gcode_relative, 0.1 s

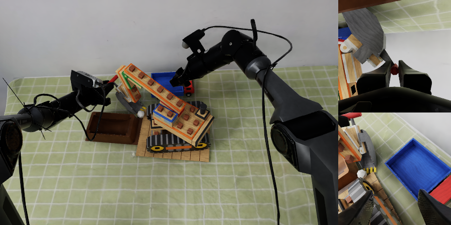R 508 2 132, 20 63 -75, 78 -56 -26, 54. L 515 232 97, 75 -54 -37, 55 83 -11, 11. Camera 13 -3 711, 54 5 -84, 1 -100 -5

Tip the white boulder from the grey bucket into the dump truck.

T1 G91 G1 X0.0 Y0.0 Z0.0 A0.0 B0.0 C0.0 S54.4
T2 G91 G1 X0.0 Y0.0 Z0.0 A0.0 B0.0 C0.0 S6.6
